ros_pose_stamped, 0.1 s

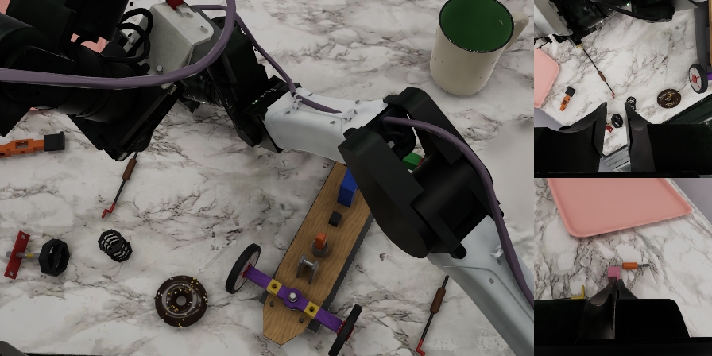R 469 223 27, 40 88 -25, 91 -35 22, 3. L 280 178 199, 39 -21 -90, -69 -71 -14, 23. Camera 1 -1 697, 41 6 -91, 4 -100 -5
right_pose: {position: {x: 0.4692, y: 0.2229, z: 0.0273}, orientation: {x: -0.613, y: -0.499, z: -0.549, w: 0.272}}
right_gripper: {position: 0.0032}
left_pose: {position: {x: 0.2801, y: 0.1783, z: 0.1990}, orientation: {x: 0.896, y: -0.382, z: 0.228, w: 0.019}}
left_gripper: {position: 0.0226}

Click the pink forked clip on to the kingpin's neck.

right_pose: {position: {x: 0.4701, y: 0.2179, z: 0.0489}, orientation: {x: -0.613, y: -0.500, z: -0.547, w: 0.272}}
right_gripper: {position: 0.0000}
left_pose: {position: {x: 0.2787, y: 0.1669, z: 0.2027}, orientation: {x: 0.863, y: -0.417, z: 0.283, w: 0.006}}
left_gripper: {position: 0.0216}
